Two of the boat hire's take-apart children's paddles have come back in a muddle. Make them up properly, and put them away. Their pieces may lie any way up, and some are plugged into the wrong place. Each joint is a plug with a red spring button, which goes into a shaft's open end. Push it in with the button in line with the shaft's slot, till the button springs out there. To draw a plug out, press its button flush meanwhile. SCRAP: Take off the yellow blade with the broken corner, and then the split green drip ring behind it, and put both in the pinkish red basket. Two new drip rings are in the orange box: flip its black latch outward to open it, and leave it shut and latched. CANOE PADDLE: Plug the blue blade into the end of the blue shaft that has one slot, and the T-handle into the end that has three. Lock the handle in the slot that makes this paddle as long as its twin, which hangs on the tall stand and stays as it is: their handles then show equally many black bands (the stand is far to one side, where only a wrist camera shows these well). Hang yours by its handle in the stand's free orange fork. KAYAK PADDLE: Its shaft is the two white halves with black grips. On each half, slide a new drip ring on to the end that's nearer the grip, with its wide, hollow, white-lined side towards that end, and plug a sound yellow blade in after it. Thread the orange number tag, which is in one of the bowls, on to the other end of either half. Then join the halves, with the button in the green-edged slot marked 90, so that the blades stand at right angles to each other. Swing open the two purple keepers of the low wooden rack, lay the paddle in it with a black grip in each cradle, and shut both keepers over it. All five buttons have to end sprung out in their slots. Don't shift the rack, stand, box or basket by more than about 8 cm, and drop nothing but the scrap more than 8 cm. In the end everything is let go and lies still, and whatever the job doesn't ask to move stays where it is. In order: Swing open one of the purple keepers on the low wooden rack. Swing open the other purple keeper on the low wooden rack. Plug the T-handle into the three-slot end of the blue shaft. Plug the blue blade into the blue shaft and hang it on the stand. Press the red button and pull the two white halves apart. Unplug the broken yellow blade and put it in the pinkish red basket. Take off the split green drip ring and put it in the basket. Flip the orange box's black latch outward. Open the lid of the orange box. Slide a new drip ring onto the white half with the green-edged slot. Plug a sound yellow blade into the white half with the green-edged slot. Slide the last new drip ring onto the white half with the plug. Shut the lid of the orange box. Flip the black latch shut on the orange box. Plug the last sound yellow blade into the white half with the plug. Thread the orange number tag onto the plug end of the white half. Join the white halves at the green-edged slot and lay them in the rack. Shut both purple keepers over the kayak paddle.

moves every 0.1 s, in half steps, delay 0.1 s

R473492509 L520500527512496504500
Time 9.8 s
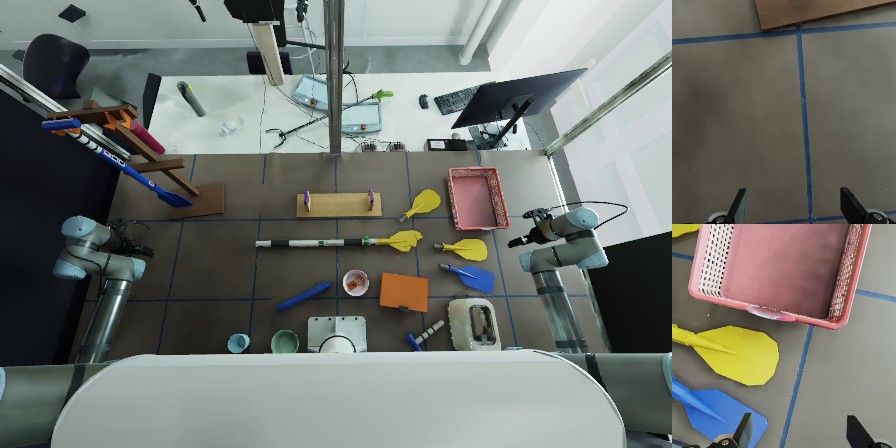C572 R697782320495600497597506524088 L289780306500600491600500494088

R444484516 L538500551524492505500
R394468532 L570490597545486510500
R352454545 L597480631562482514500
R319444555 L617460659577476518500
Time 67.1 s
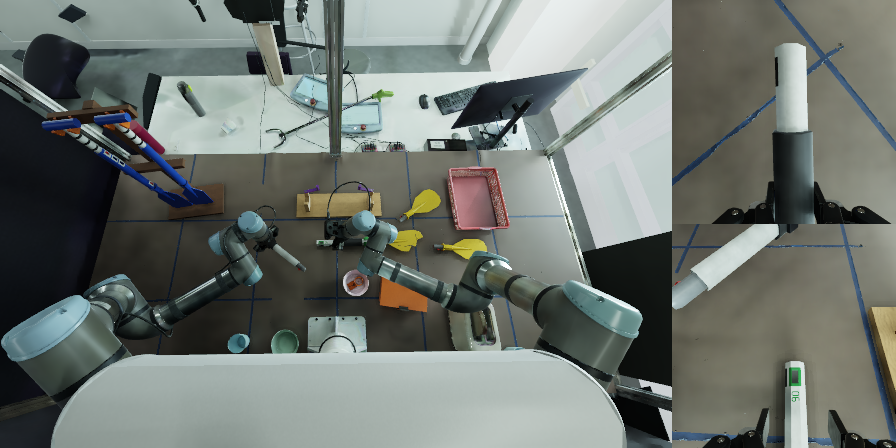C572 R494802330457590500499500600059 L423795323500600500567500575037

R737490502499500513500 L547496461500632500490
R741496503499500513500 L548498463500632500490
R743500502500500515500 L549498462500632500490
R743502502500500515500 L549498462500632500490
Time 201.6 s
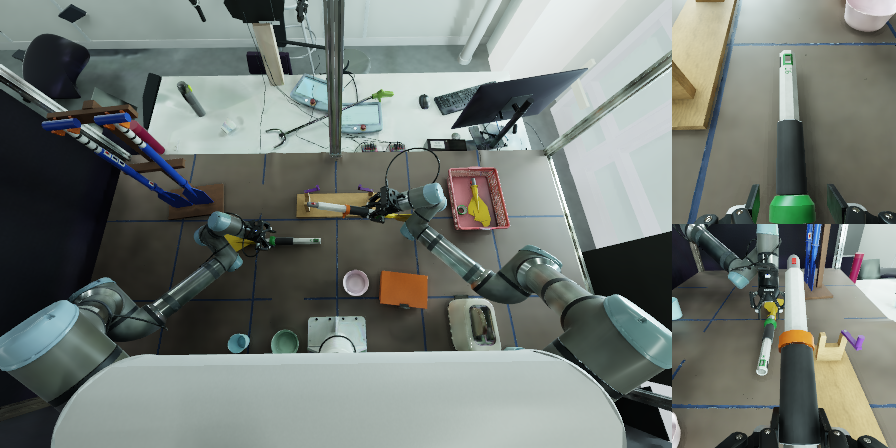C572 R526767352422563500501501600037 L425809332551586500500500400067

L533552502
L526540500
L518528501500500500460
L511518500500500500460
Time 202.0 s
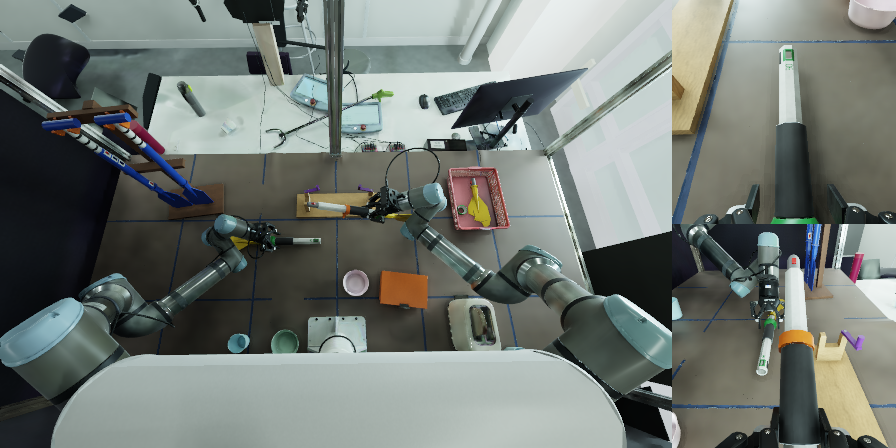C572 R526767352422563500501501600037 L428815332553585500500499400067

L506510500500500500460
L503504501
L501500502500500500460
L498496501500500500464
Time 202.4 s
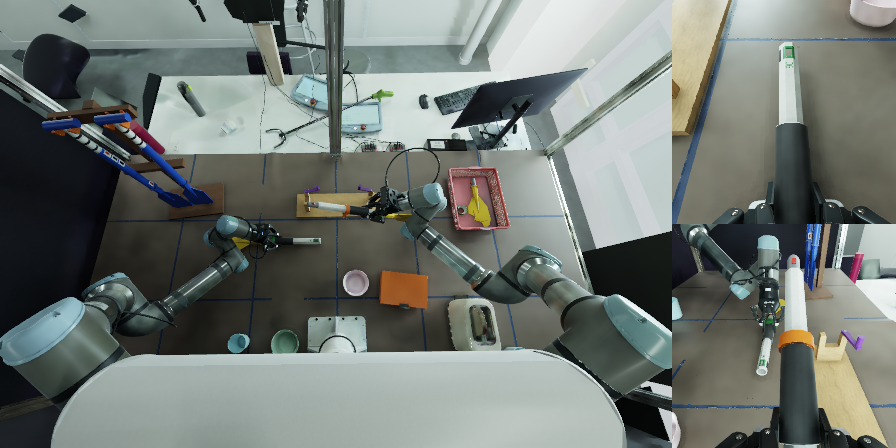C572 R526767352422563500501501600037 L429816332553585500500500400037

L498496501500500500464
L498496501500500500464
hold
hold
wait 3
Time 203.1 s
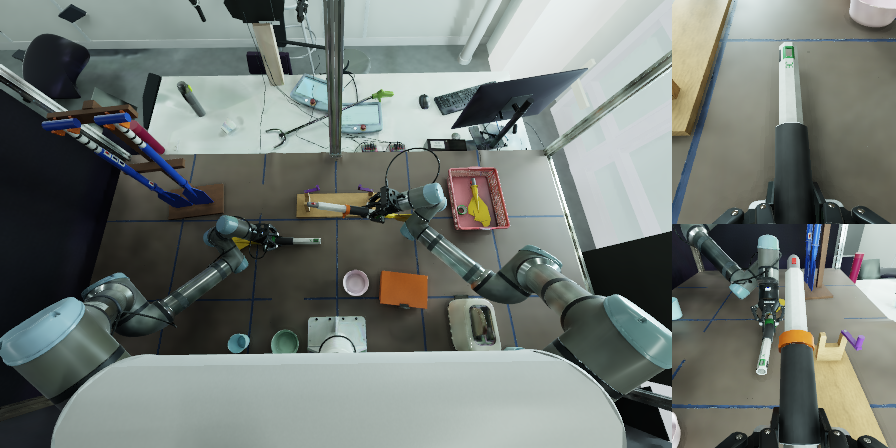C572 R526767352422563500501501600037 L429815332553585500500500400037

R511500506501500497490 L501470502
R522498512500498496490 L500440500
R540498525501498491490 L501386502
R557498535501500487490 L503342503
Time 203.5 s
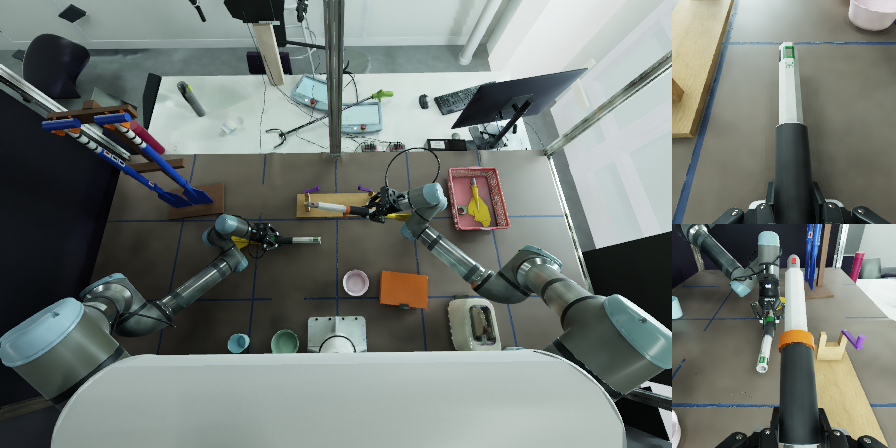C572 R527767352423563500500500600037 L429812332553585500500500400037

R577498544499500483490 L516312524
R590500552500500478490 L529294544501498502490
R602498558499500477490 L552308578500498504490
R607496562500500474490 L569324606500498506490
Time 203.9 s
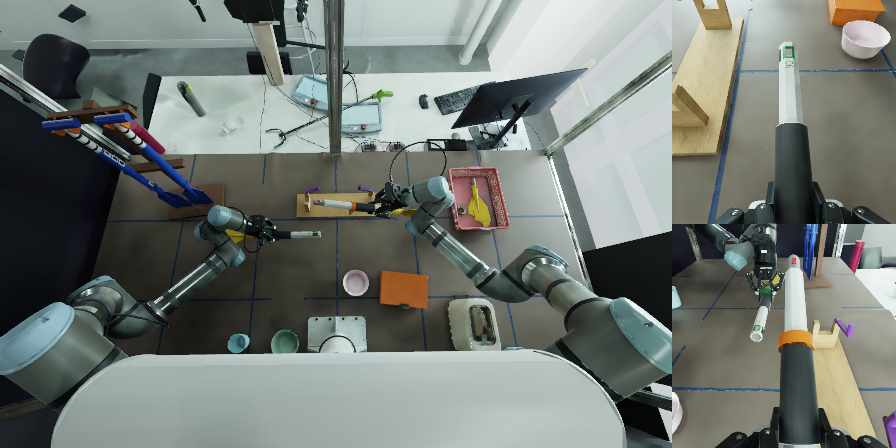C572 R536767357428569500500500600037 L431789336552585500501500400037

R613496564500500474490 L583352624500498506490
R615496565500498474490 L589374632500498506490
R612496562500498474490 L585402634500498506490
R607496560500498474490 L578426632500498506490
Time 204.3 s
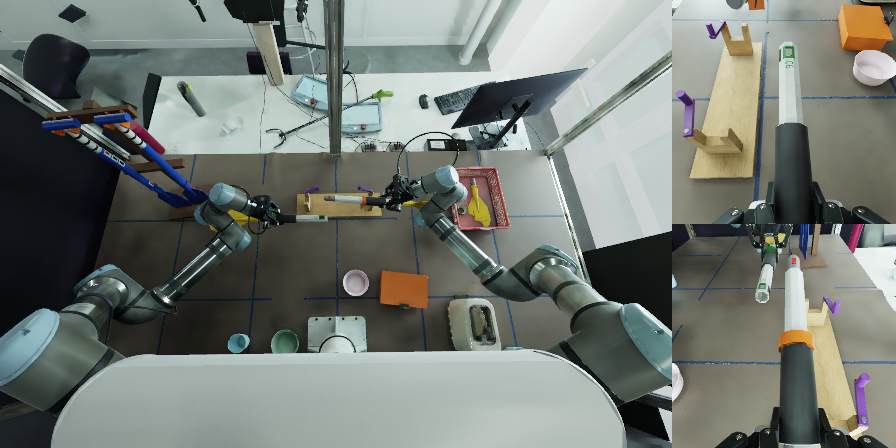C572 R549767365436577499499500600037 L441771350550587501502500400037

R598496555499500477490 L568450623
R590496550500500478490 L558468615
R576496542499500483490 L547480600
R565496536500500485490 L537490586
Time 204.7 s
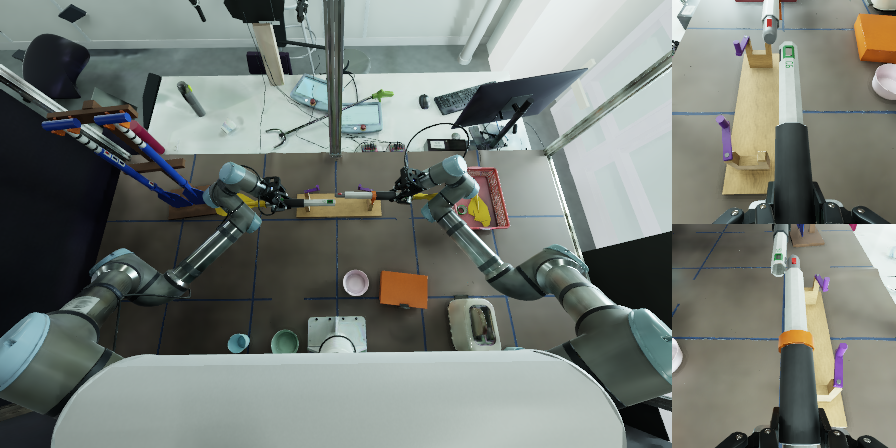C572 R559767371443582499499500600037 L447766363548587501502500400037

R553498528500500489490 L529494566
R545498525501500491490 L522498549
R533498517500500494490 L515498533
R522498512 L510500520
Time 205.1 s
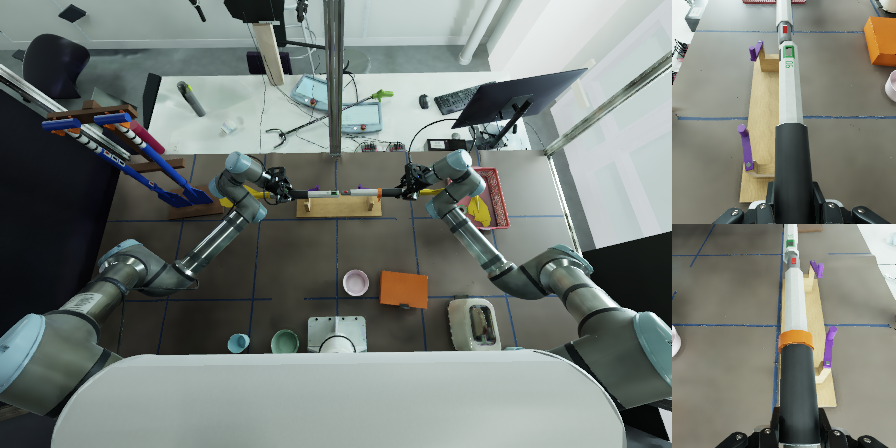C572 R566767375448585499499500600037 L451765372548588501502500400037

R516498507 L507500512
R509498505 L505500507
R505498502 L503500503
R505498502
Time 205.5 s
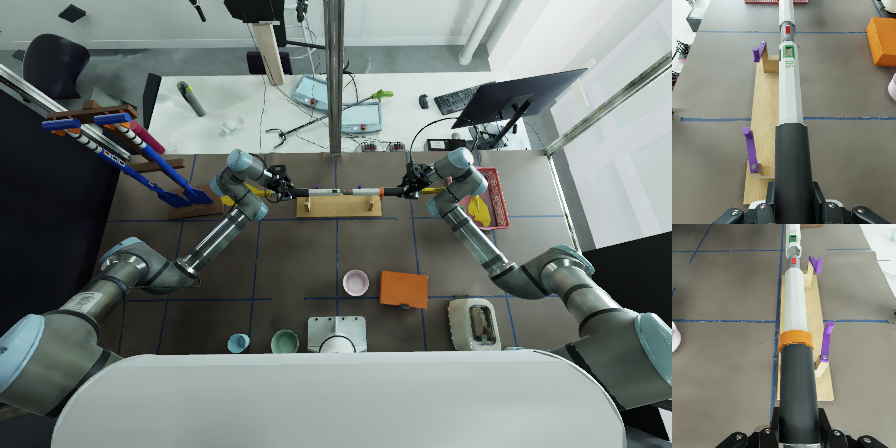C572 R567767376448586499499501600037 L452765374548588501502500400037

R503498501
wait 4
R492494497
R485488495501502497490
R476488495
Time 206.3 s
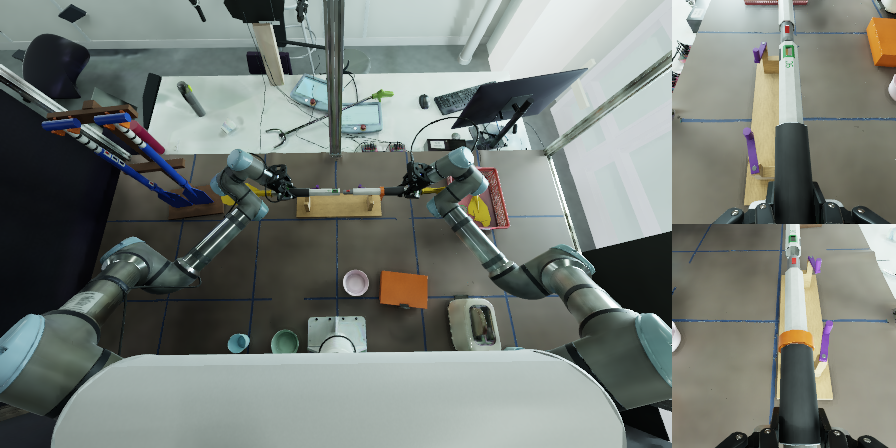C572 R568766376448586499499501600037 L452765374548588501502500400037

R470492495
R462496496
R454498497
R443500498
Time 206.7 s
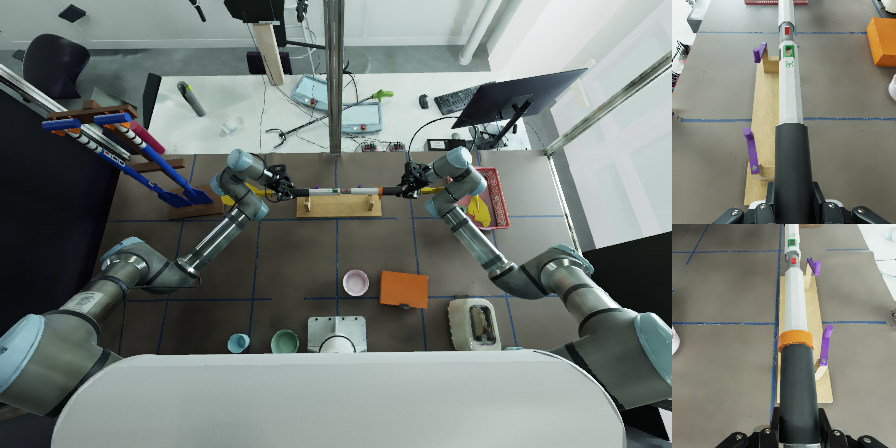C572 R564765375449586500500500600037 L452765374548588501502500400037

R436500498
R435502499
R436502498
R445502499
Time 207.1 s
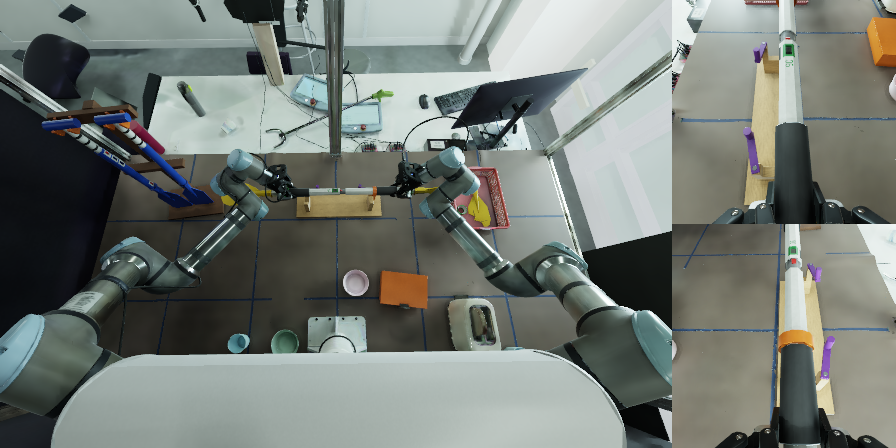C572 R558765375449586500500500600037 L452765374548588501502500400037

R456504499
R470504500
R480504499
R487504499
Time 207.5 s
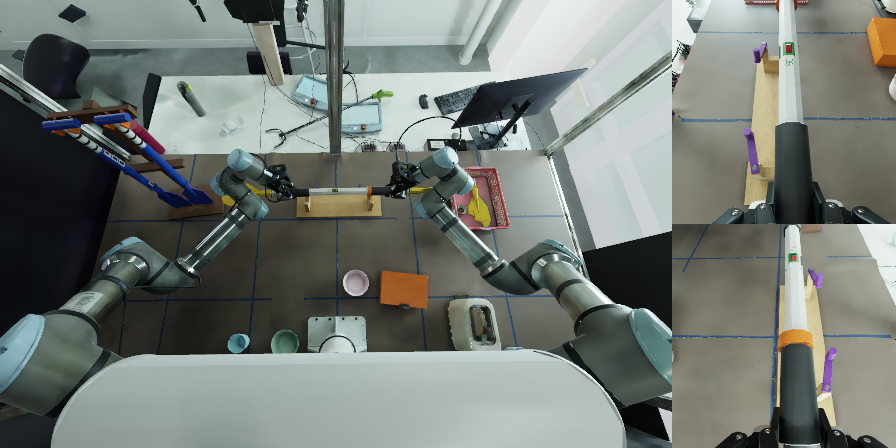C572 R553765375449586500500500600037 L452765374548588501502500400037

R488502498
R490500497
R490500497
R493500499
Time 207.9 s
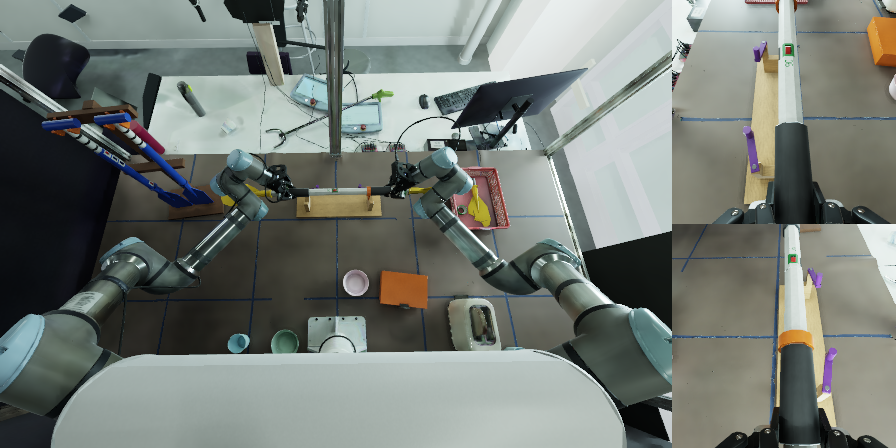C572 R553765375450586500500500600037 L452765374548588501502500400037

R493500499
R501500497
R510500498
R514500498
R519500499
R515500500
R513502501
R510502503 L497500503
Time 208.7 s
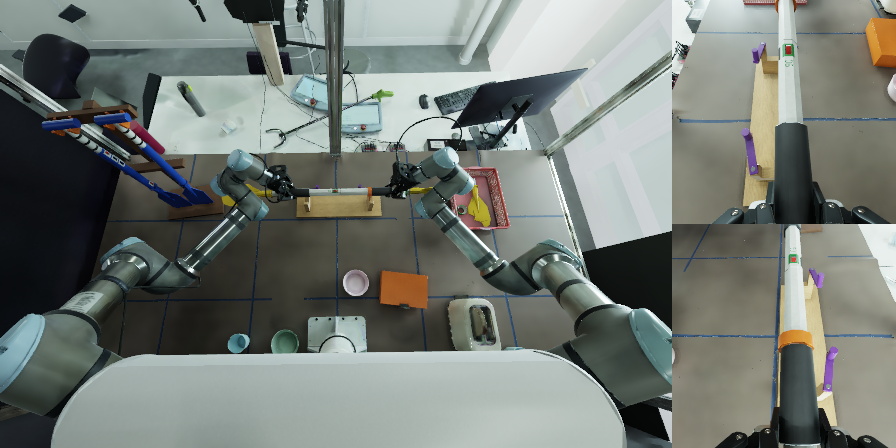C572 R554765375449586499499500600037 L452765373548588501502500400037

R510502503 L497500503
R508502503 L495500504
R508504503 L495500504
R507504501 L495500504
R507504501 L495500504
R498530512 L494526511
R489556522 L493552520
R488588533500500500490 L491584530
R486614540 L489608537
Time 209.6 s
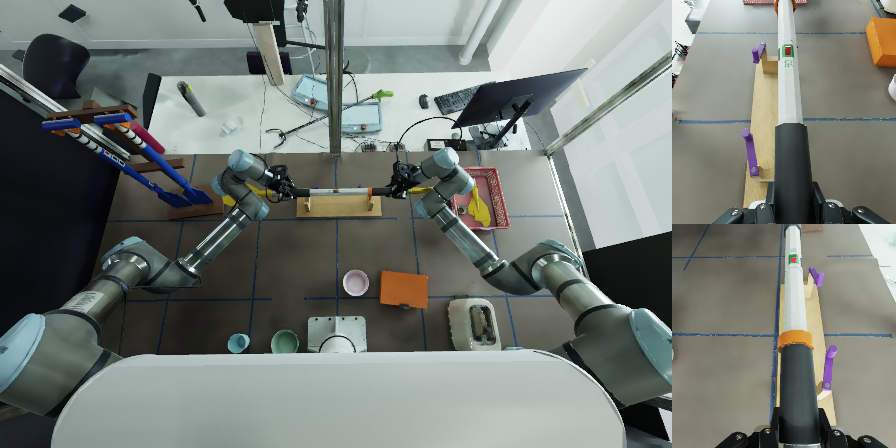C572 R554768376449586500499500600037 L452768375548587501502500400037

R489622541 L492616538
R491624541 L492618538
R493614531 L495608530
R495604524 L496600523
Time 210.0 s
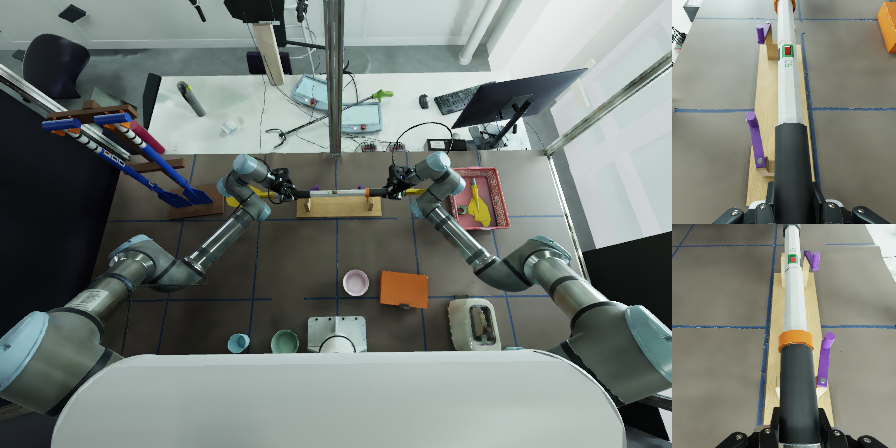C572 R553782381449586499499500600037 L451782379548588501502500400037

R495592515 L498588516
R497584508 L499580509
R498574505 L500570504
R497568503 L499564503
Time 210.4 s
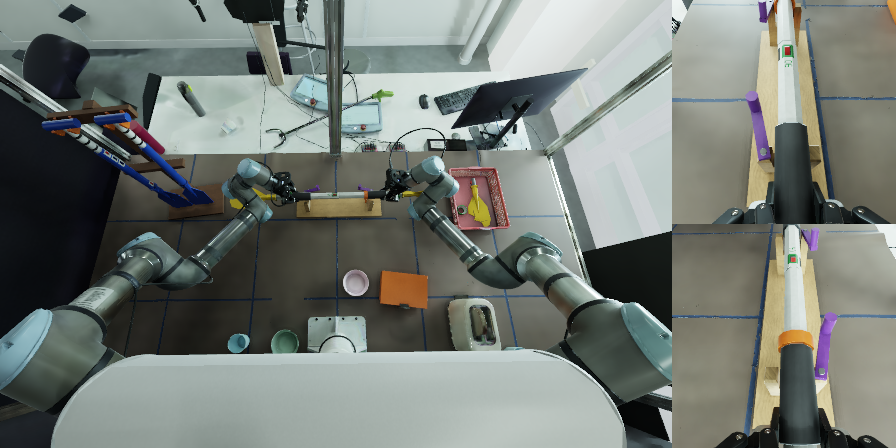C572 R553792383449586499499500600037 L451791381548588501502500400037

R498554501 L501552502
R498544501 L501542502
R498530501 L501528502
R498520501 L501516502
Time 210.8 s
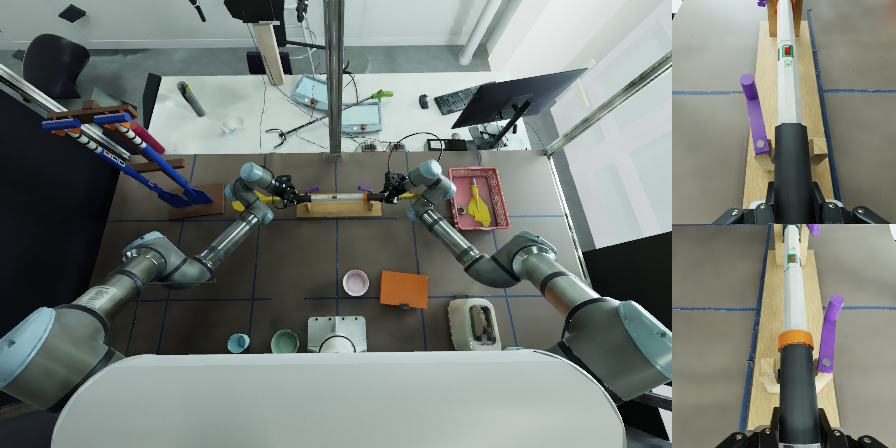C572 R553798383449586499499500600037 L451798381548588501502500400037

R497512499 L501510502
R497508499 L501504502
R497506499
R497504499
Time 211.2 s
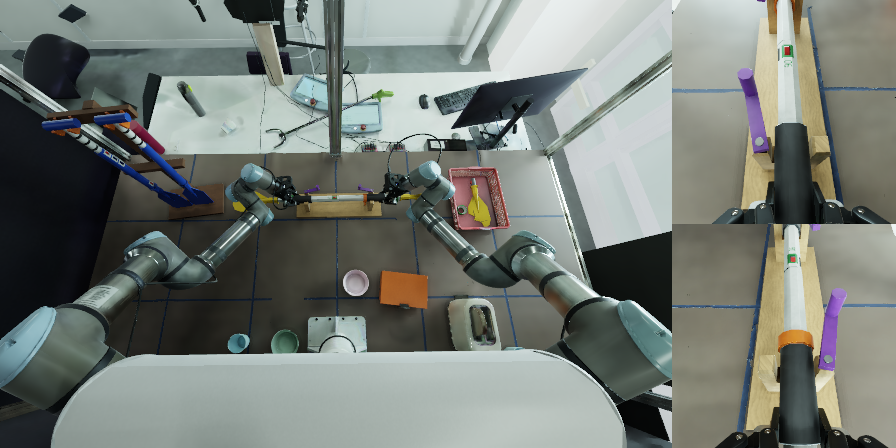C572 R553800383449586499499500600037 L451800381548588501502500400037

hold
hold
hold
hold
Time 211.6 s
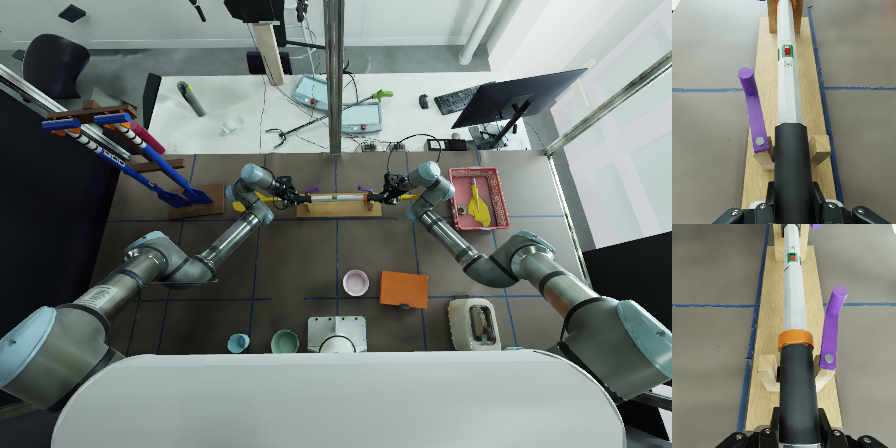C572 R553801383449586500499500600037 L451800381548588501502500400037

R500498500501498502520 L500500500500498500520
R500496500501498502520 L500498500500498500520
R500496500501498502520 L497498499500498500520
R502494499500498500520 L497496499500500500520
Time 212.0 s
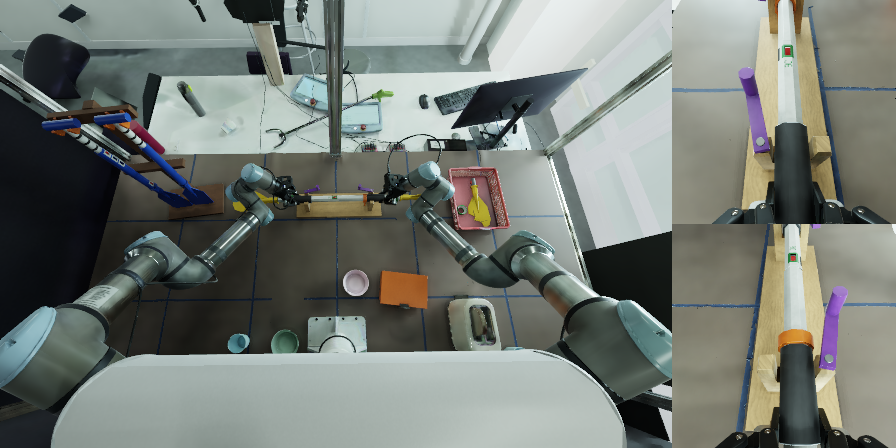C572 R552801383449586500499500600037 L451800381548588501503500400040

R518470501500500500518 L482472499498500501514
R536446503 L464448497
R546414507495522498500 L455414501494480502500
R553390508488540498500 L449388508490460502500
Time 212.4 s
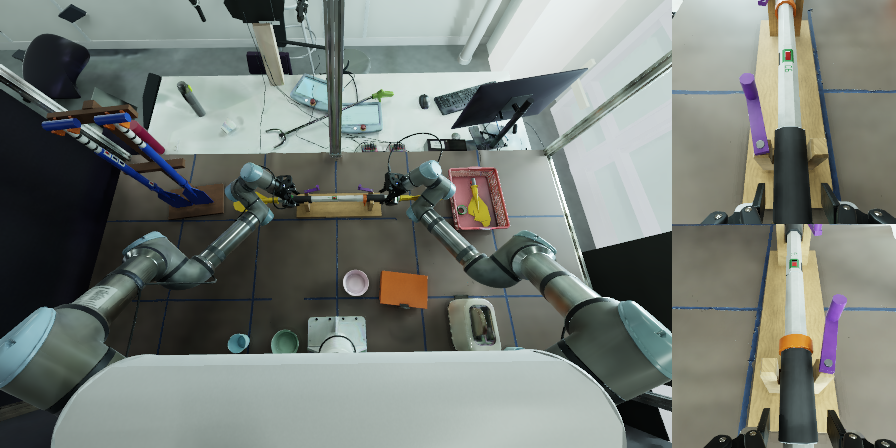C572 R553797383448586499498500600057 L450797381548588501503500400057

R533398512481570497495 L470396510482432503495
R512414514474592495495 L489412515476408504495
R489438515470608495493 L509436518472392505492
R473456518467618494490 L523456519469382504492
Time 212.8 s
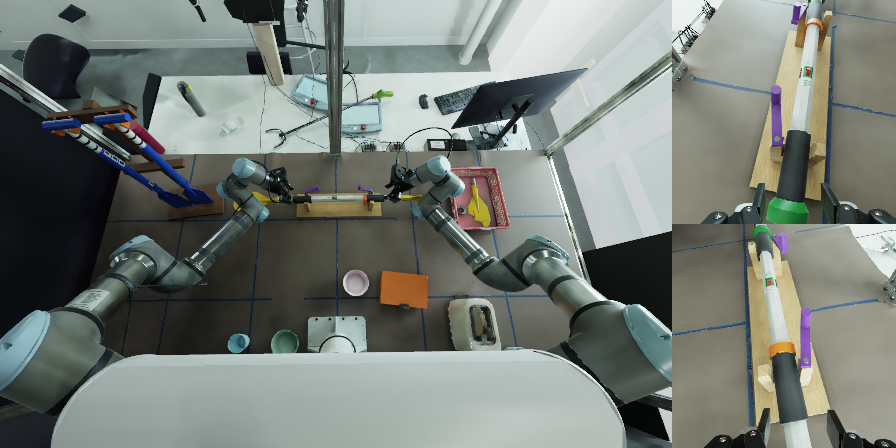C572 R556784385451587507527508596053 L447783382545589508532492406053

R461470516465622495493 L534470519469378504494
R454482514465624495494 L541482516469376504495
R452486515465626495493 L544486517469376504495
R450488514465626495500 L548486517469376504495
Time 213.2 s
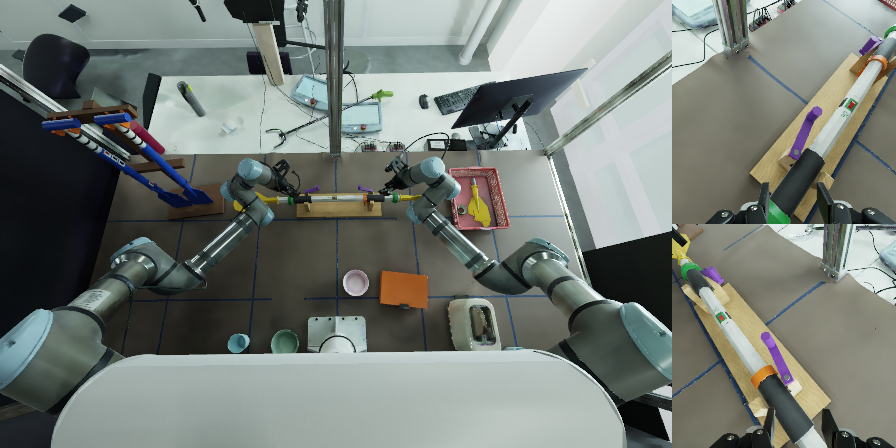C572 R552781387459590517570519569046 L451780385537591518574483435047

R446486516467626494494 L553486517469376504494
R447486513467624494494 L553488517469376504494
R447486513467624494493 L553488517469376504494
R447486513467624494494 L552488516469376504494
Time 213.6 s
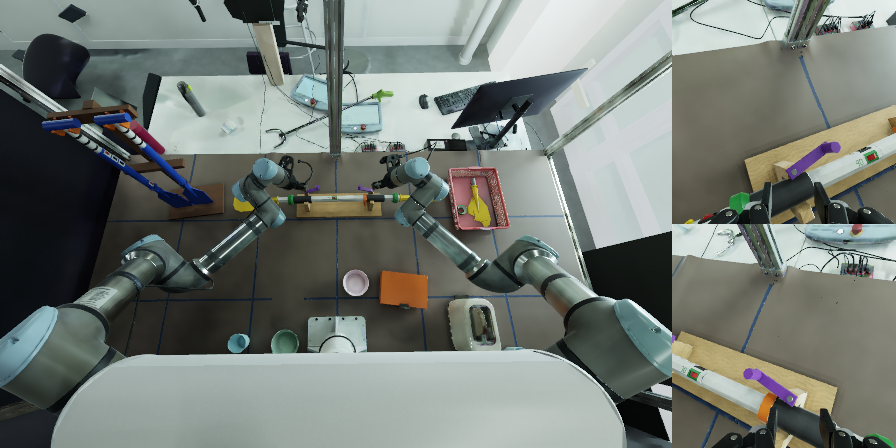C572 R545779389472593522595524521041 L458778387525594522596479483041

R447486513467626494493 L552488516469376504495
R446486511467626494494 L549490514467374505495
R447488513465626493494 L549490514467374505494
R446488511465626493495 L551490514467374505494
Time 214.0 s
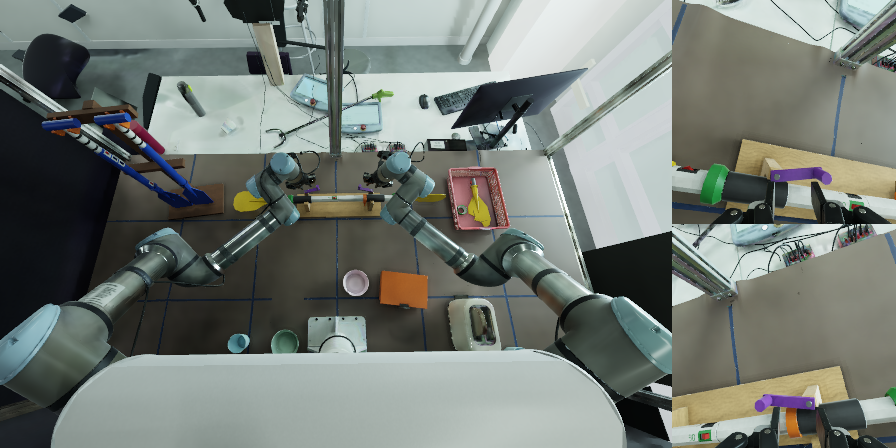C572 R539777390483596521594522475036 L463777389514597520594481529037

R446488511465624493494 L551490514467376505494
R448488510467622494495 L551490514469378504494
R454490508469610493495 L548490511471390503495
R457490507474600494495 L541492511476402504500
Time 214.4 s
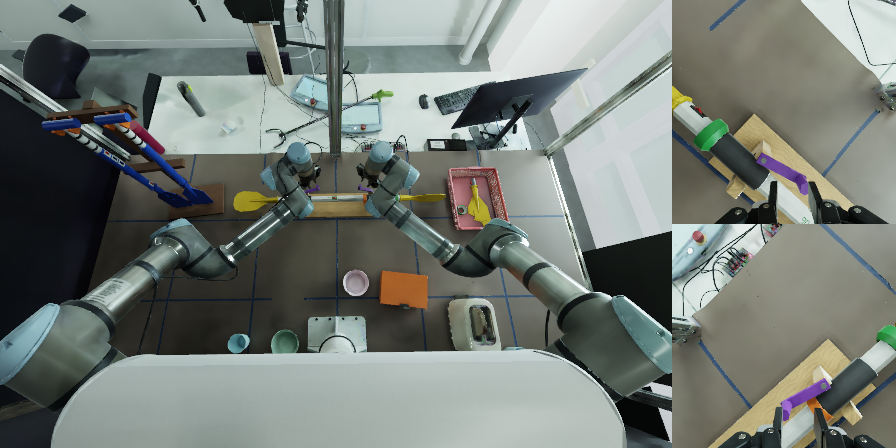C572 R532775392494599512569512429031 L470776391504599511566489574031

R466492505478582494500 L534492510479418502500
R472492505481570495500 L526492511482432503500
R483494505488548496500 L516492508488452503500
R493496505492532497500 L509494505492470501500
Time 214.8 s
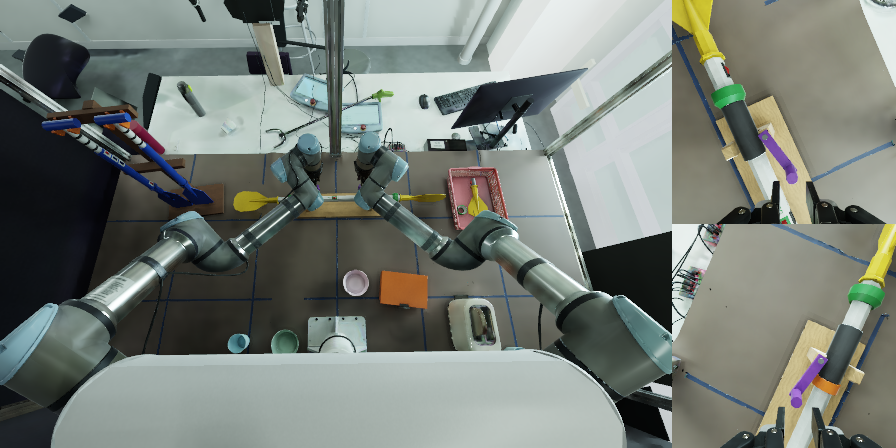C572 R527774392499600503539503408028 L475775392501600503536497593028

R499498503495518498500 L503496503496482500500
R503500503497510499500 L499498503498492501500
R505500502 L497498503
R505500502 L497498503
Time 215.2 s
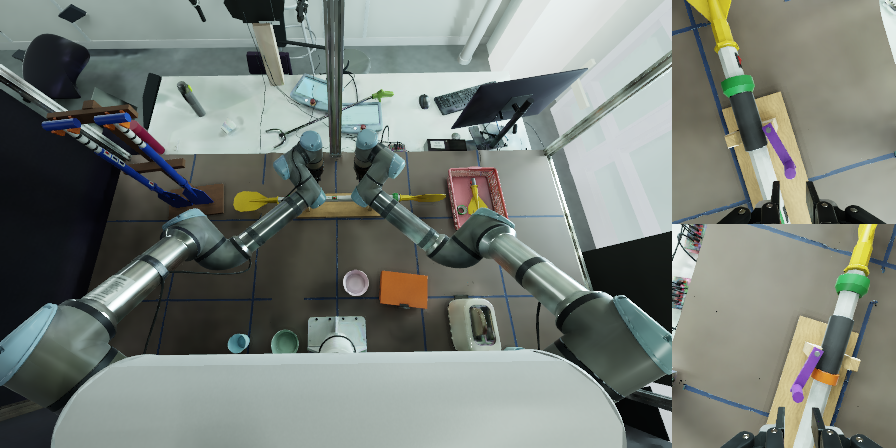C572 R526774393500600500530500405028 L476775392500600500526500596028

R505500502 L497498503
R504500500 L496498502
hold
hold
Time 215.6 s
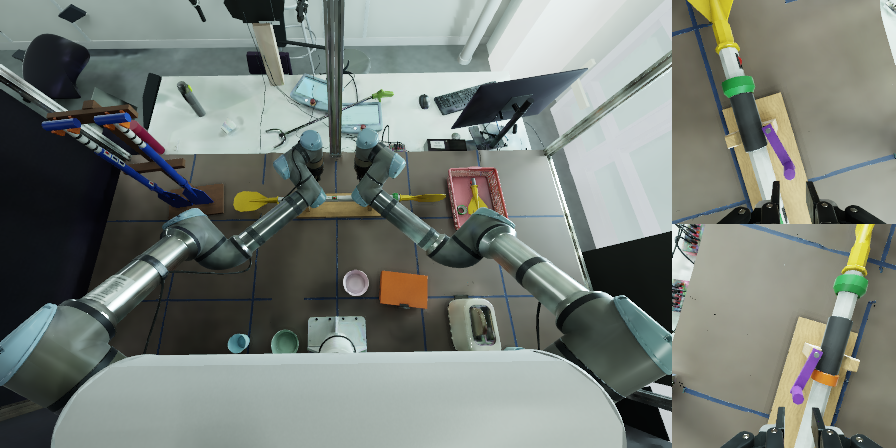C572 R526774393500600500529500404028 L475774392500600500526500597028

hold
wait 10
R502526499 L502524499
R504550498 L502546499
R504574498500498500495 L499570498497498499495
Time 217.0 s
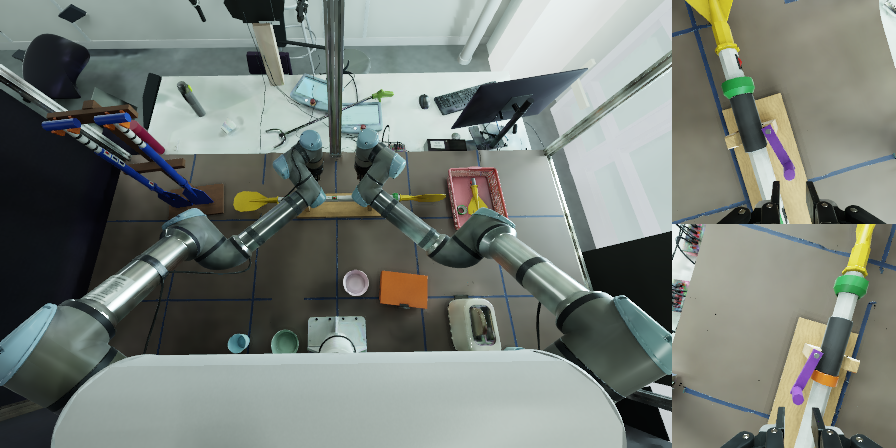C572 R526775393500600500529500404028 L475775392500600500526500597028

R503592497500498500495 L500588496497498499495
R503586486500488500494 L500586485497510499494
R502576473500476500490 L502578473500520500490
R506554450500456500500 L499556451500542500500
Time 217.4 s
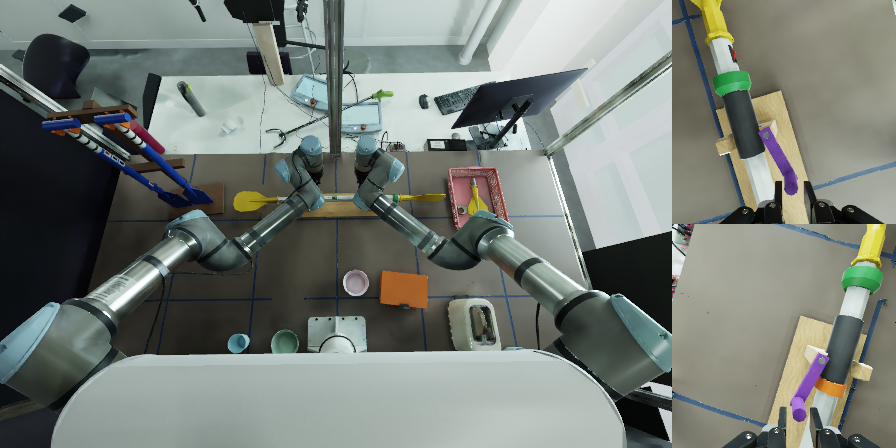C572 R527784393500600501531501405023 L475783392500600500527500596023

R511534433499438498500 L495536431500562500500
R522518422500422500500 L482520419500578500500
R535510417499414498500 L471510413500588500505
R549504424500414500500 L457506421500588500505
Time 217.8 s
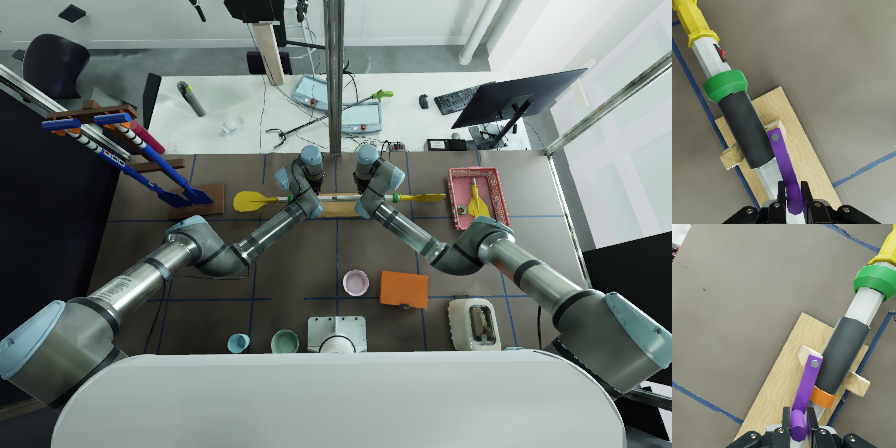C572 R528789386500600501552500414018 L474789385500600500547500588018

R557502433500416500500 L445502430500586500505
R561500449500424500500 L440502444500578500505
R562500462500432500500 L439500456500572500500
R554500474499442498500 L447500470500560500500
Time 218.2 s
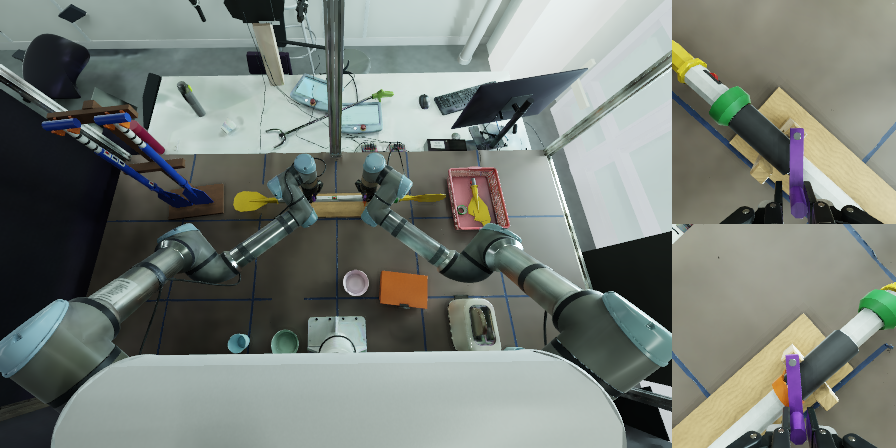C572 R535789377500600501580501440018 L467789376500600500577500563023

R550500484499450498500 L450500479500552500500
R540498492499462498500 L461498488500538500500
R531498496500472500500 L470498495500528500500
R521472498500482500505 L480472498500518500500
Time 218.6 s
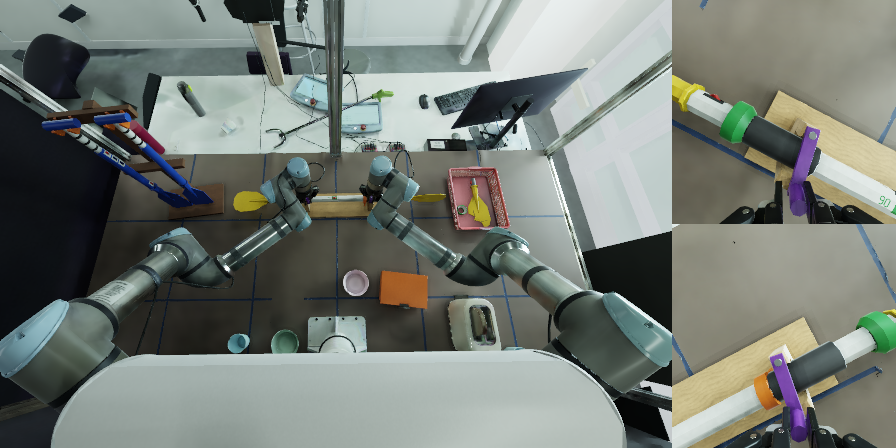C572 R541789375500600500590500457018 L462790374500600499589500546023

R513446499500490500505 L487446499500512500500
R508402499500496500535 L494400500500506500530
R504366500500498500535 L496364502500504500530
R503350501500500500540 L498350501500502500540
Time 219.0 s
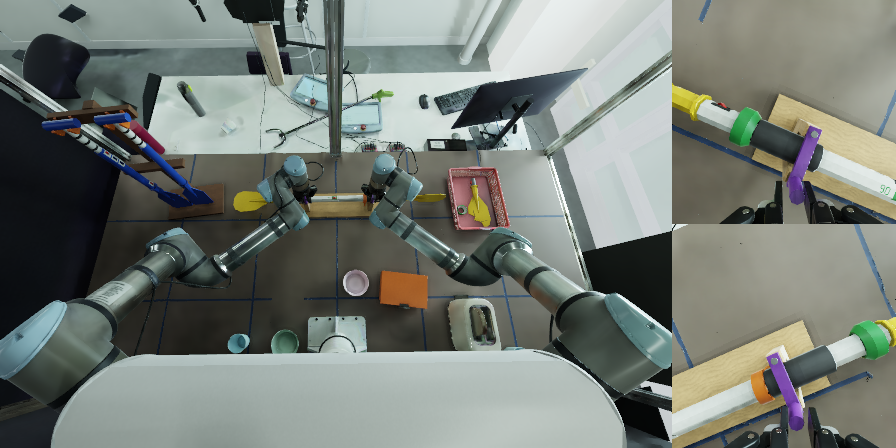C572 R542783375500600500592500461023 L460783373500600499591501542023

R498344501500500500540 L503344501500500500540
R498366501500500500540 L503366501500500500540
R498388501500500500538 L503388501500500500535
R498424501500500500529 L503422501502500499526
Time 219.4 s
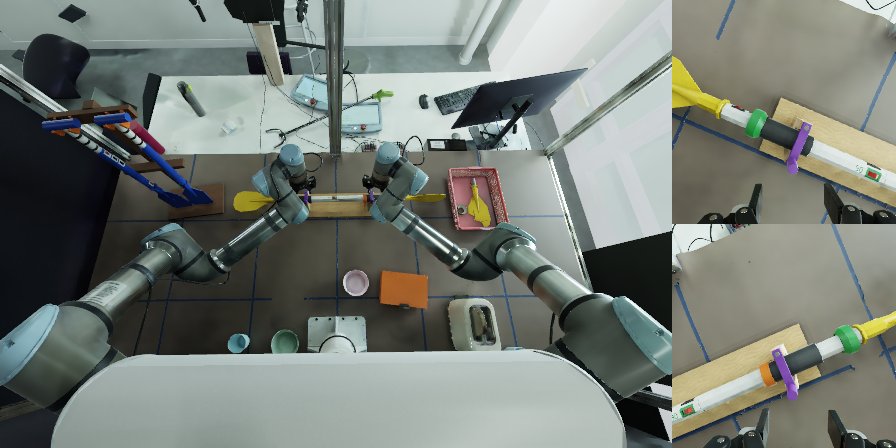C572 R542767375500600500592500461060 L460767374500600499591501542063

R498450501500500500525 L503450501502500499525
R498472501501500502517 L503470501501500497511
R498484501 L503482501
R498490501 L503488501
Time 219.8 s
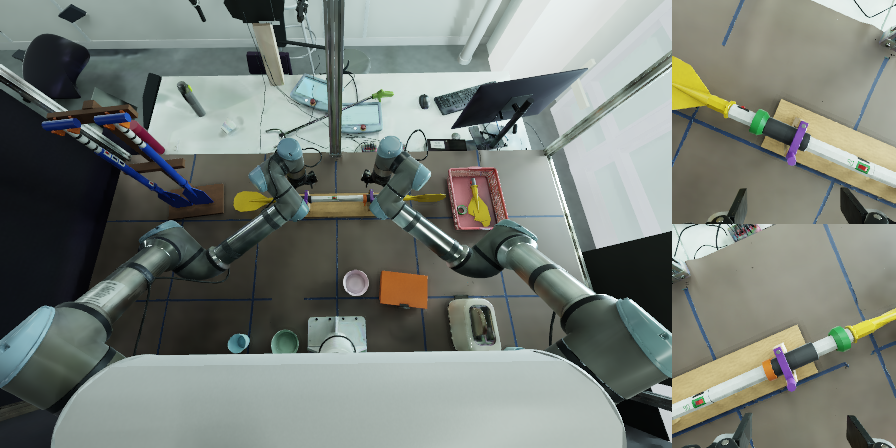C572 R542760375500600500592500461088 L460761374500600500591500542088

R498492501 L503492501
R498494501 L503496501
hold
hold
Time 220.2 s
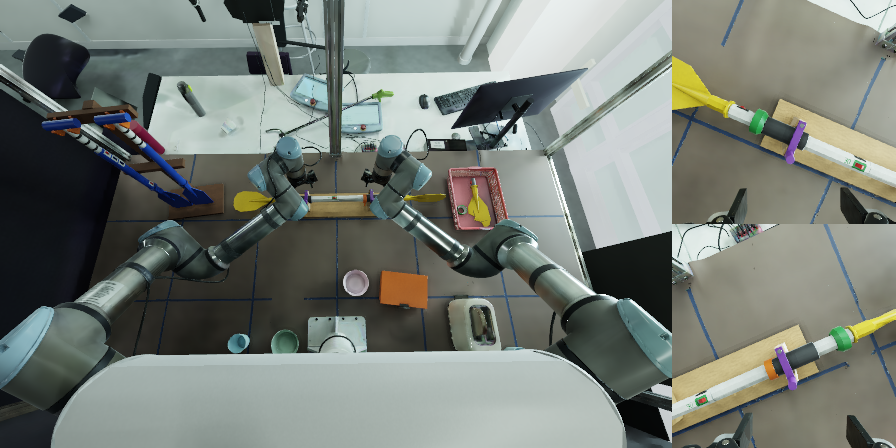C572 R542759375500600500592500461087 L460759374501600500591500542088

hold
hold
hold
hold
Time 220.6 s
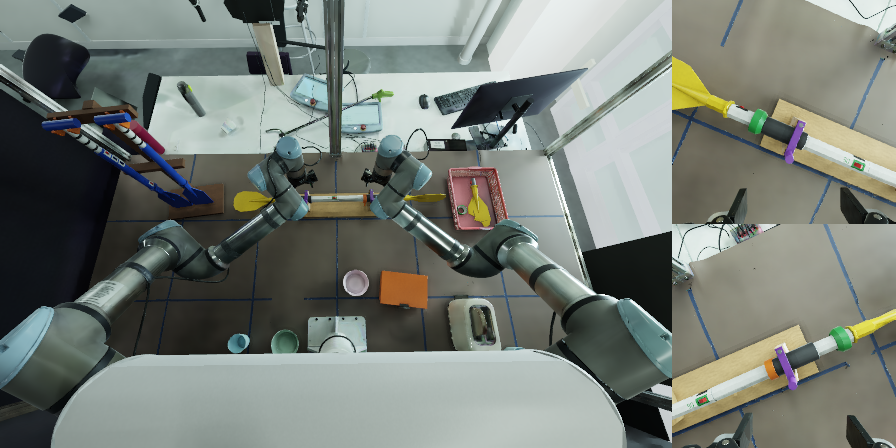C572 R542759375500600500592500461087 L461759374501600500591499542088

hold
hold
hold
hold
